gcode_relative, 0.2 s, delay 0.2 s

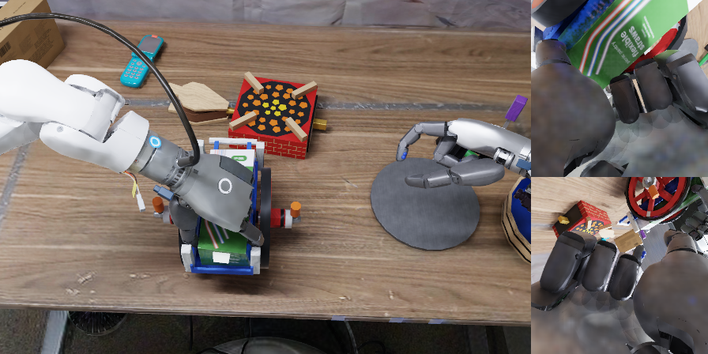R 433 -195 230, -18 83 -53, -98 -19 5, 31, tips -54 -140 239, -50 -179 238, -21 -141 139, -5 -146 136, 10 -155 126. L 363 78 149, 19 4 -98, 8 -100 -3, 69, tips -55 124 231, -57 209 230, -19 147 133, 3 148 132, 18 156 121. Camera -6 14 848, 56 0 -83, 1 -100 1

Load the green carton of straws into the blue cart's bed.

T1 G91 G1 X0.0 Y0.0 Z0.0 A0.0 B0.0 C0.0 S33.1
T2 G91 G1 X0.3 Y-0.8 Z0.7 A0.2 B-0.1 C0.0 S84.6
